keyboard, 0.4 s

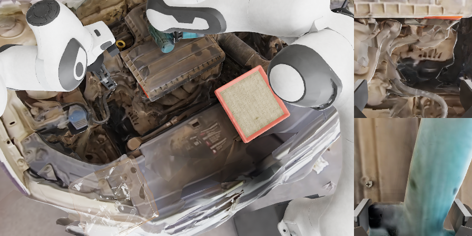R -23 761 675, 2 99 11, 48 8 -87, 70. L -224 715 465, 12 97 20, 55 10 -83, 85. Camera 896, 0 92 40, 100 0 0

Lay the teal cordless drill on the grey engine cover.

R> a3 f10 s1 x40
